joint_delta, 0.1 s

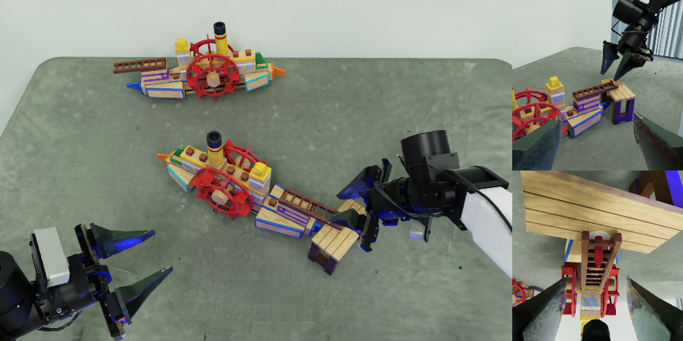R joints 10 83 57 -36 -35 131, 320 -151 132, 26 62 -74, -92 39 0, 47. L joints -13 28 20 -4 46 10, 194 131 225, 51 -85 -15, -86 -51 1, 59. Camera -7 -8 715, 57 0 -82, 1 -100 0

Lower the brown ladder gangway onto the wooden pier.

R501432465503525318510 L500500500500500500501
